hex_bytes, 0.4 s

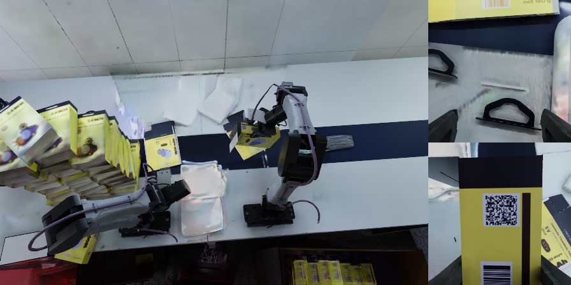R 151 778 455, -56 83 -1, 0 1 100, 44. L -202 931 267, -10 84 53, 98 0 19, 67. Camera 968, -1 89 46, 100 1 0

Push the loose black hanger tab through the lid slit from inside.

800800800800800800A0879F82B80E7A57E58CA3E1
